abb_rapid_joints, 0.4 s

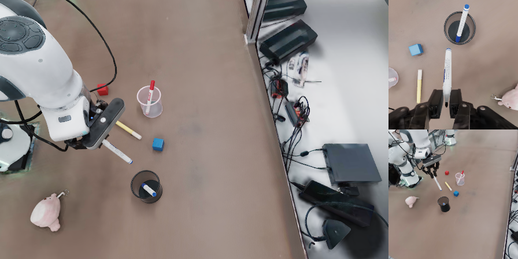R joints 1 -19 -15 -140 -4 121 21, 416 -104 258, -2 3 -100, -52 -86 -2, 10. Camera 648 -402 863, 3 45 -89, 100 -7 0
MoveAbsJ [0.9,-19.1,-15.0,-140.4,-4.4,120.5,21.0], vmax, fine, tool0;
g_MoveTo 10.0;

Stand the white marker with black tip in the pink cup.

MoveAbsJ [8.6,-7.8,-7.9,-126.6,1.2,107.6,24.4], vmax, fine, tool0;
g_MoveTo 0.0;
